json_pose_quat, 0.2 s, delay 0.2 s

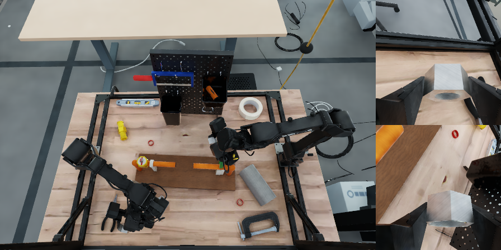R 35 -112 181, 35 57 -75, 70 37 61, 42. L -283 250 53, -60 47 -65, 21 87 44, 48. Camera -314 -31 1029, 45 2 -89, 0 -100 -3
{"right": {"position": [0.035, -0.112, 0.181], "rotation": [0.024, 0.433, 0.828, 0.356], "gripper": 0.042}, "left": {"position": [-0.283, 0.250, 0.053], "rotation": [0.337, -0.025, -0.907, -0.250], "gripper": 0.048}}

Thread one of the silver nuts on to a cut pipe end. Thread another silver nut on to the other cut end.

{"right": {"position": [0.020, -0.090, 0.188], "rotation": [-0.030, 0.475, 0.802, 0.361], "gripper": 0.029}, "left": {"position": [-0.285, 0.248, 0.054], "rotation": [0.366, -0.130, -0.894, -0.226], "gripper": 0.029}}
